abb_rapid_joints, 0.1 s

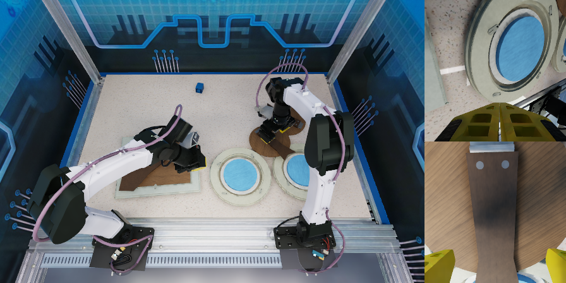R joints 9 120 98 -74 2 -26, 369 -243 66, -11 -5 -99, 60 -80 -2, 73. L joints -35 83 56 -35 27 -50, 213 39 119, 3 -60 -80, 8 -79 61, 0. Camera -108 4 844, 50 0 -87, 0 -100 0
T_ROB_R: MoveAbsJ [8.8,119.7,97.8,-74.3,2.1,-26.0], vmax, fine, tool0;
T_ROB_R: g_MoveTo 73.3;
T_ROB_L: MoveAbsJ [-35.2,83.1,55.7,-35.5,26.7,-50.5], vmax, fine, tool0;
T_ROB_L: g_MoveTo 0.0;

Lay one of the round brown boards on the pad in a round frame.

T_ROB_R: MoveAbsJ [8.8,122.0,95.0,-70.4,0.8,-26.6], vmax, fine, tool0;
T_ROB_R: g_MoveTo 73.8;
